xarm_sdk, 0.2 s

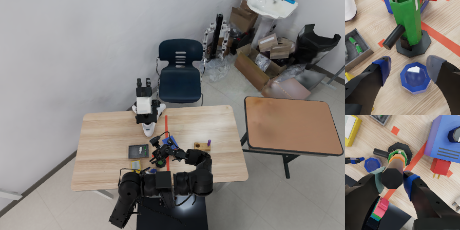R 240 51 196, 28 21 -94, 61 -80 0, 21. L 174 103 69, 81 -46 -37, -56 -80 -21, 44. Camera -182 -38 1380, 51 0 -86, -4 -100 -2
right.set_servo_cartesian([240.3, 50.5, 196.0, -179.8, -20.5, 37.2])
right.set_gripper_position(177)
left.set_servo_cartesian([173.7, 103.1, 68.8, -150.7, -64.6, -61.5])
left.set_gripper_position(378)

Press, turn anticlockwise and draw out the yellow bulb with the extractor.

right.set_servo_cartesian([240.3, 50.6, 196.2, -179.8, -20.5, 37.2])
right.set_gripper_position(0)
left.set_servo_cartesian([178.1, 107.3, 78.6, -137.3, -60.3, -78.9])
left.set_gripper_position(358)
